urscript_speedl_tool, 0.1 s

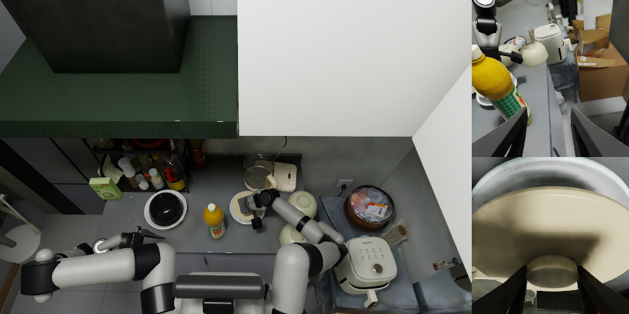R 37 1206 561, -11 92 37, -96 0 -28, 44. L -282 1010 318, 96 29 -1, -7 20 -98, 39. Camera 1290, -1 83 56, 100 2 0

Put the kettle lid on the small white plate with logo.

speedl(in_tool([0.012, -0.002, 0.025, 0.00, 0.00, 0.00]), a=5) # right
rq_move(150) # right
speedl(in_tool([0.000, 0.000, 0.000, 0.00, 0.00, 0.00]), a=5) # left
rq_move(139) # left
